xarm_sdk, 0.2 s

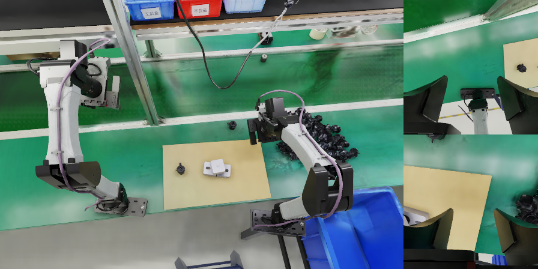R 308 -223 95, 39 16 -91, 29 -96 -4, 71. L 274 351 300, 44 -3 -90, -1 -100 3, 87. Camera -149 -7 947, 47 3 -88, 10 -100 2
right.set_servo_cartesian([308.4, -222.9, 95.4, -177.4, -24.8, 15.8])
right.set_gripper_position(696)
left.set_servo_cartesian([274.4, 351.1, 299.8, 178.1, -26.0, 0.5])
left.set_gripper_position(850)

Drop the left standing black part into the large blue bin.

right.set_servo_cartesian([346.8, -184.4, 90.6, -179.0, -27.3, 25.5])
right.set_gripper_position(704)
left.set_servo_cartesian([274.2, 351.0, 299.8, 178.1, -26.0, 0.5])
